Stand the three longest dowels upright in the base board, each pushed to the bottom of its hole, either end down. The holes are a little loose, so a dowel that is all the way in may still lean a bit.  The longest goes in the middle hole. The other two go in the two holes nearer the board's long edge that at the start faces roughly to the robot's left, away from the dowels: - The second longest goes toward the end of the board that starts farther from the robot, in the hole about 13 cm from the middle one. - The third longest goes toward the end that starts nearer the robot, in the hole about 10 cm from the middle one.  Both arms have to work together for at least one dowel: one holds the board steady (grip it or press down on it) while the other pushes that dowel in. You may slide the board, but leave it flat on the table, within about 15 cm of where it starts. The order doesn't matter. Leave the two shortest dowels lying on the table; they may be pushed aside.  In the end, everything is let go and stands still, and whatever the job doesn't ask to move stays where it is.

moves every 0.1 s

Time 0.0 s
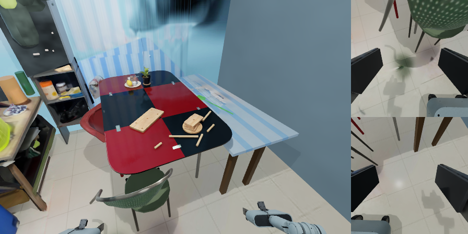C536 R601721351499582558600499502088e608653219 L402728335501581559600498502087e397652202 E500536

R502497499499502500460 L500494500500500500460
R504494498498503499460 L501490498499499500460
R508487497497507500473 L501474498500500499460
R511482496495510500494 L501461499500501499480
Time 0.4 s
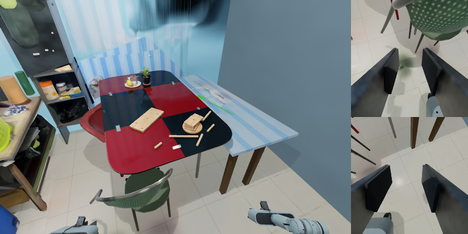C536 R604718349504585553600499494045e606653220 L402718335501581559600498501032e395651202 E500536

R513478495494513500500 L501450499502505500495
R515475495493515501500 L504444501504509500500
R517472494492516502500 L516446505504511500500
R518470494492516502500 L528451510504512500500
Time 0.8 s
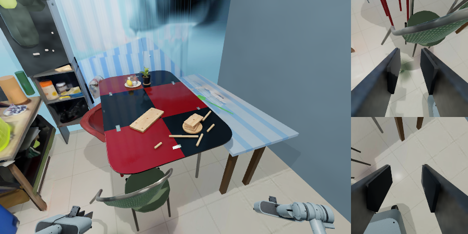C536 R610710346512590541597499474045e601653227 L404697336507578562599499489030e386650202 E500536

R518470494492517503500 L542466517504512499500
R518470494493517503500 L551479521504511499500
R517471495493516503500 L555488521504511499500
R518471494493517504500 L557491522504511498500
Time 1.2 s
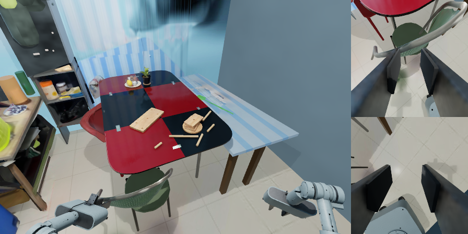C536 R619696341515596523585499448045e599650241 L427686345521574564595500469030e388652214 E500536

R519470494493517505500 L557492522504511498500
R519471493493517506500 L558492523504512499500
R519471494494518506500 L558492523503512498500
R519471494494518506500 L557491523503511498500
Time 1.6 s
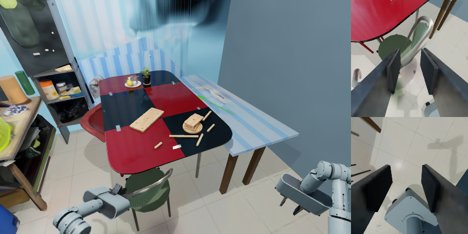C536 R625684337510599509569500427045e600646255 L452682355534570563588500453030e392653228 E500536

R519471494495517507500 L557491523504511498500
R519472493495517507500 L557492522504511498500
R519475493496516506500 L557492522503511497500
R517476494497515506500 L558491522503512497500
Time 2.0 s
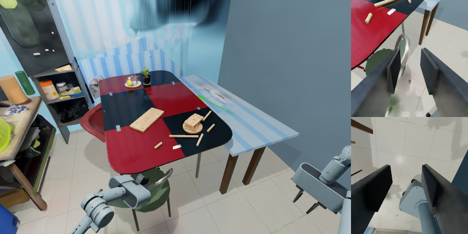C536 R633672334500600500549500413045e604641266 L476678364547565560578501438030e398651242 E500536

R514480495497512505500 L547492519502509498500
R512484497498510504500 L538494516502507498500
R508490498499507503500 L525497510501504499500
R506494498500504502500 L515499506500502499500
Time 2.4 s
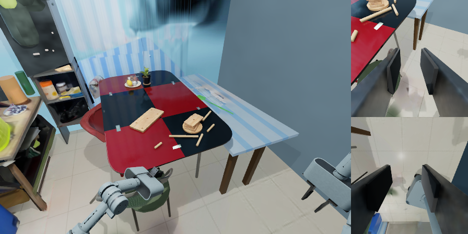C536 R637666332493600498537500407045e607637271 L490675370554562558572502431030e402649252 E500536

R503497499 L508500502
L502502500
L501503500
L501503500
L501503499
L501503499
L500502500
L501502499
L501503499
L500503500
L501503500
L501503499
L501503499
L500502500
L500502500
L501503499
L501503499
L501503500
L501503500
L501502499
L500502499
L500503499
L501503499
L501503500
L501502500
L501503499 B504497503
L501503499 B509495505
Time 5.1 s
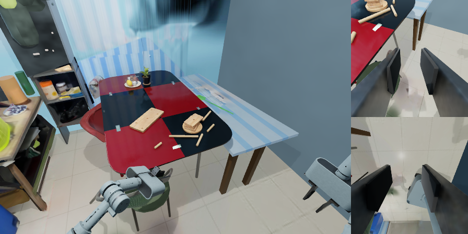C536 R637666332493600498536501407045e608637271 L491675370554561557572501430030e403649253 E500536

L501503500 B513493508
L500502500 B516491509
L500502499 B517490510
L501503499 B517490510
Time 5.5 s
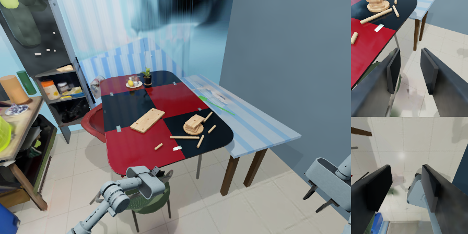C536 R633667333493600498536501407045e603638273 L487676372555561557571501430030e398650256 E500536

L501503500 B518490511
L501503500 B518490511
L501502499 B518490511
L500503499 B518490511
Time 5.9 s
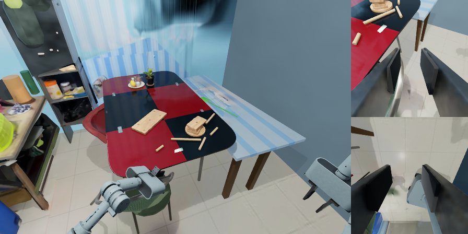C536 R634665335493600498536501407045e604636274 L488674373554561557572501430030e400648256 E500536

L501503500 B518490511
L501503500 B517491511
L501502499 B517491511
L500502499 B517490511
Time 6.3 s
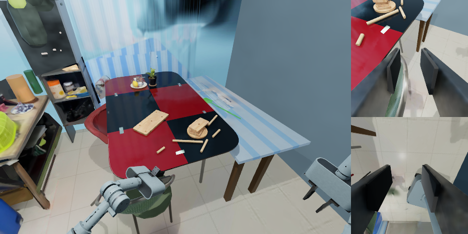C537 R632668333493600498536501407045e602639272 L486676371554561557572501430030e397651255 E500536

L501503499 B517490510
L501503499 B518490510
L501503499 B518490511
L500503500 B518490511
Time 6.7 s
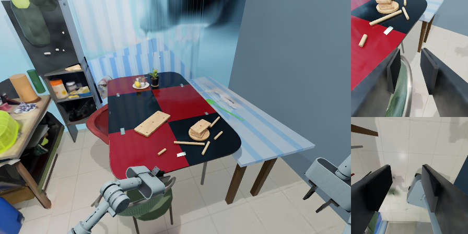C536 R638667331493600498535501406045e608638270 L492675370555561557571501430030e403650254 E500536

L500502500 B518490511
L501502500 B518490511
L501503499 B518490511
L501503499 B517490510
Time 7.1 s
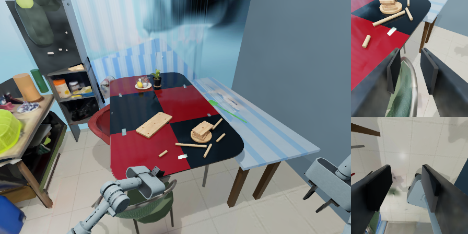C536 R636666335493600498536501407045e606637274 L489675372554561557572501431030e401649256 E500536

L501503499 B517490511
L501503500 B517490511
L501503500 B517490511
B518490511
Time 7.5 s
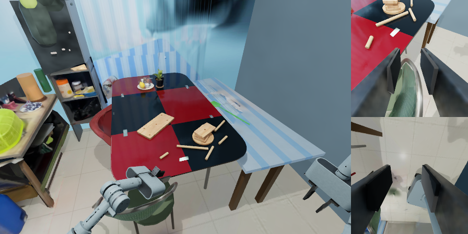C535 R636665339493600498537501407045e607636278 L490674376554561558572501431030e403648259 E500536

B518490511
B518490510
B518490510
B517490511
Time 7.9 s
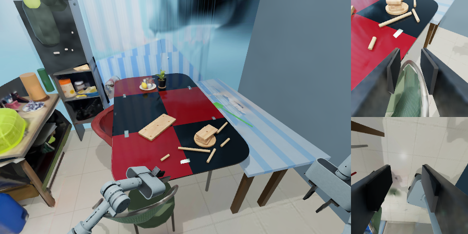C535 R636664336493600498537501407045e607635275 L490673373554562557572501431030e402647256 E500536

B517490511
B517490511
B517490511
B518490510
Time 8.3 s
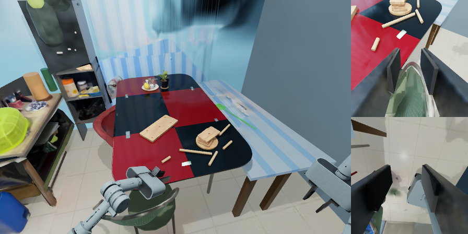C536 R639666334493600498535501406045e609638274 L494676373555562557571501430030e404649258 E500536

B518490511
B518490511
B518490511
B517490511
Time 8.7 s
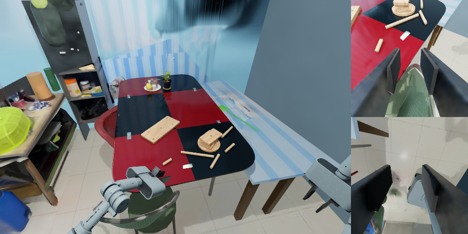C536 R632667332493600498536501407045e602638272 L487676371555562557571501430030e398650255 E500536

B517490511
B517490510
B517490510
B518490511
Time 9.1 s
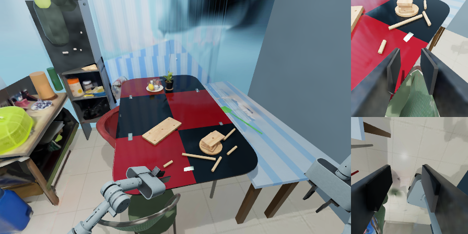C535 R631662336493600498536501407045e602633275 L485671373554562557572501431030e397645256 E500536

B518490511
B518490511
B518490511
B517490511
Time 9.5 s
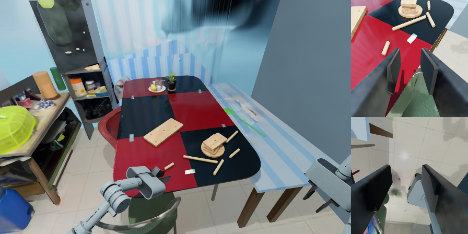C536 R636666334493600498537501407045e607637273 L490675371554562557572501431030e402649254 E500536

B517490511
B517490511
B517490510
B518490510
